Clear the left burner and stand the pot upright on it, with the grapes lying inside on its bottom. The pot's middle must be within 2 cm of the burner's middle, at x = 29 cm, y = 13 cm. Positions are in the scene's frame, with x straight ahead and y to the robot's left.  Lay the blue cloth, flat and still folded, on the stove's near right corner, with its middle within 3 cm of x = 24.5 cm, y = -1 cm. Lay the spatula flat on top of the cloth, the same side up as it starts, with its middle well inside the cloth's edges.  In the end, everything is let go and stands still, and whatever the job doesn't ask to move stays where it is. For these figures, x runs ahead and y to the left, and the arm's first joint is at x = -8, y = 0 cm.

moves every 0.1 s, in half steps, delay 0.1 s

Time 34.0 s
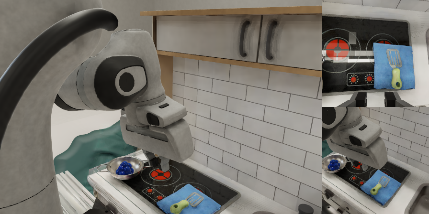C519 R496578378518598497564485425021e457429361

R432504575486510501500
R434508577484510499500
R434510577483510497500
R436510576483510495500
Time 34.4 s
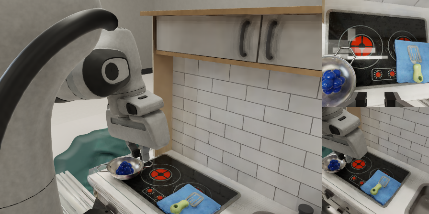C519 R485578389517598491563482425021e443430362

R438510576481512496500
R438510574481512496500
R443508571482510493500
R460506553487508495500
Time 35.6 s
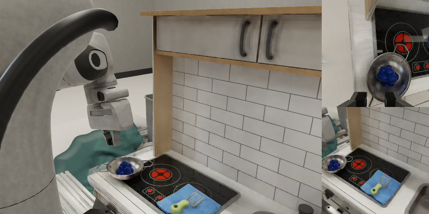C519 R467581411519596477558471424021e424438366

R484498511491504496500
R480498514491504496500
R480498514491504496500
R484496511491504496500
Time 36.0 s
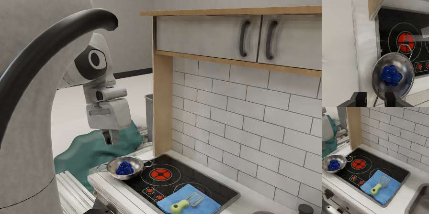C519 R465581413518595476558470424021e423438367

R487496507493504495500
R490496502493504495500
R492496500493502495500
R492494500493502495500
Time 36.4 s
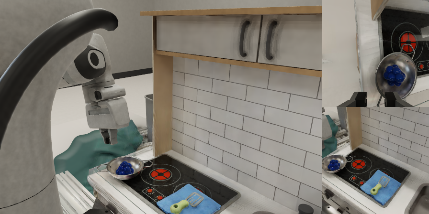C519 R464582414519595476557469424021e423439367

R492494500493502495500
R494494501495502497500
R498494500
R502496500e489502498
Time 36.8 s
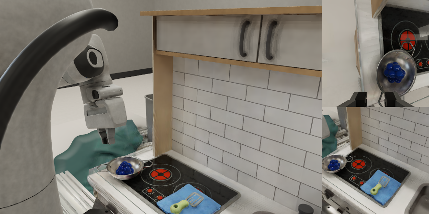C519 R463581414519594473556467424021e422439367

R506498499e491502498
hold
hold
hold
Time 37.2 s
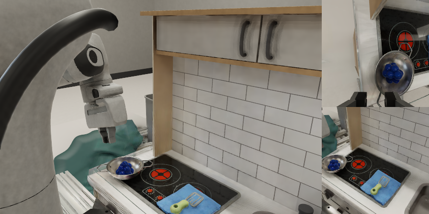C519 R464581414520594472556466424021e421439366

hold
hold
hold
R504508501
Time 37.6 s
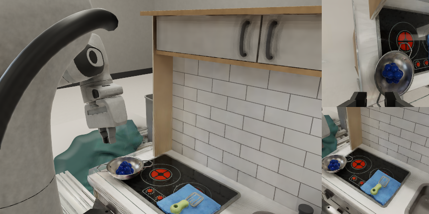C519 R464581414520594472556466424021e421440367

R510518500
R520534498
R526546497
R528552496
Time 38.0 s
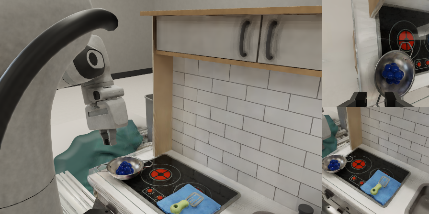C519 R464583413519594472556466424021e420441368

R526552497
R520548498
R514546497
R510540498
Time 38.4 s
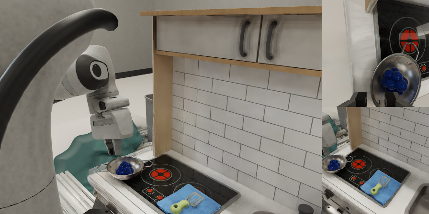C519 R468589412520594470555465425021e421446373

R508538500
R507526503
R507518505
R506510507
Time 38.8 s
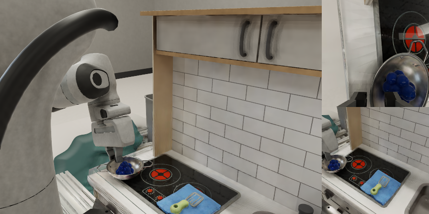C519 R468594410520593470555464425021e421449376

R504506507506500501500
R502504508506500501495
R502504508506498501495
R501504506504500501491
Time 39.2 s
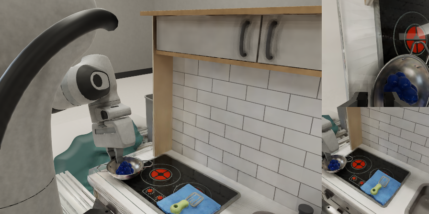C519 R469594411520594471555465425015e421449377

R502502502502500502494
R500500500502500500495
R500498500500500500495
R498498498500500500495
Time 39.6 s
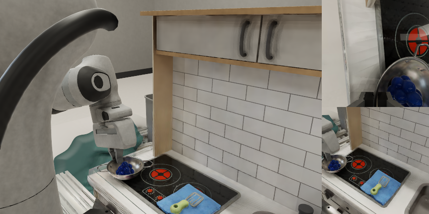C519 R469595412520594472555466424004e422450377

R498498498500500500495
R498486498500500500506
R498472498
R498460498
R497448496
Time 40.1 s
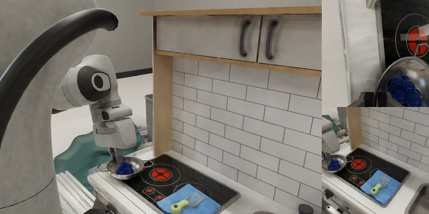C519 R469594412520594473555466424004e422449377

R496454493
R493464487
R492474483494500501500
R494480483494500501500
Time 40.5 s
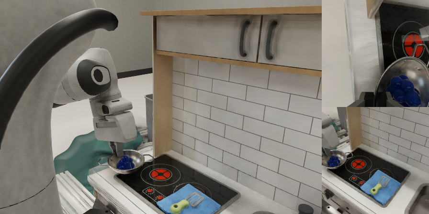C519 R469590413520595475556468423004e422447375

R497482484492500500500
R498484488
R497488495
R495494497
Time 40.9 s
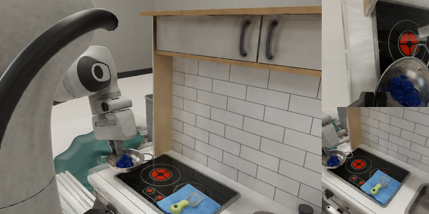C519 R469588412520594473556466425004e422445373

hold
hold
hold
R502502502
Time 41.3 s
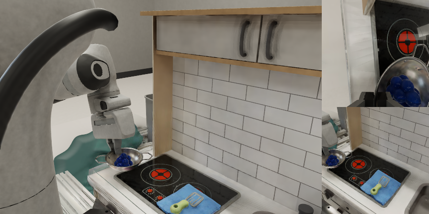C519 R469588411520594472556466424004e422444372

R502502502
R502502502
R502502502
R502502502
R502502502
R502502502
R502502502
R502502502
R502502502
R502502502
R502502502
R502502502
R502502502
R509502502500496500500
R515502503
R535502503502488500500
R554502503502482502500
R578502504502472502500
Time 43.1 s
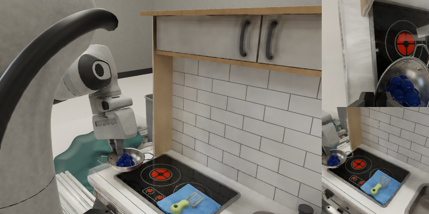C519 R471588411521594472557465426004e423444373

R588502502502470502500
R578502500502472502500
R566502501502474502500
R553504501504474501500
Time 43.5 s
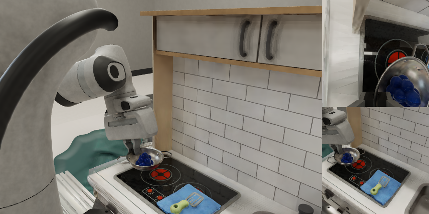C519 R482588411523594474566465433004e427445376

R535504503504478499500
R527510501504482499500
R520516500502486500500
R512514500502488502500
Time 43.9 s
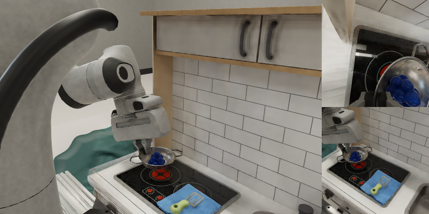C519 R489588411526594476571465439004e430446378

R510518500504492501500
R509520504504492501500
R507522505504494501500
R506520507504494501500
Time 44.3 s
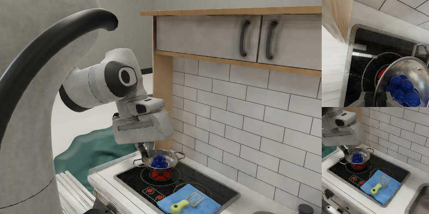C519 R490590410526594477572465440004e432447379

R506522507504496499500
R504524509
R502520510
R502516510
